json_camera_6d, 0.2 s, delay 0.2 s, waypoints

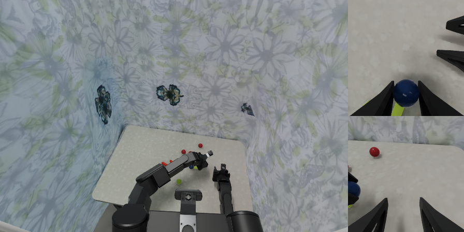R 298 350 1174, 4 -40 92, 100 4 -2, 44. L 213 328 1201, 56 40 73, 35 68 -64, 33. Camera 1162, 1 -68 -73
{"right": {"position": [0.298, 0.350, 1.174], "rotation": [0.029, -0.916, -0.399, 0.999, 0.042, -0.023], "gripper": 0.044}, "left": {"position": [0.213, 0.328, 1.201], "rotation": [0.755, -0.610, -0.240, 0.348, 0.683, -0.642], "gripper": 0.033}}

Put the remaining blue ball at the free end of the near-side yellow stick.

{"right": {"position": [0.299, 0.350, 1.174], "rotation": [0.029, -0.916, -0.399, 0.999, 0.043, -0.026], "gripper": 0.045}, "left": {"position": [0.213, 0.335, 1.203], "rotation": [0.765, -0.598, -0.240, 0.339, 0.690, -0.640], "gripper": 0.028}}
